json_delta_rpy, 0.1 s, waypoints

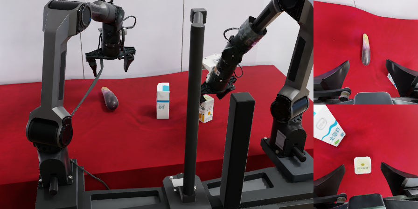R 263 -175 79, 39 16 -91, 41 -91 2, 99. L 411 128 146, 30 4 -95, 15 -99 1, 99. Camera -820 213 711, 85 -17 -50, -19 -98 0

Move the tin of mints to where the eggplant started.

{"right": {"position": {"x": -38.1, "y": -15.2, "z": 61.2}, "rotation": {"roll": 0.7, "pitch": 0.6, "yaw": 0.1}, "grip": 1.00}, "left": {"position": {"x": -0.2, "y": 0.1, "z": 0.0}, "rotation": {"roll": 0.1, "pitch": 0.0, "yaw": -0.3}, "grip": 1.00}}
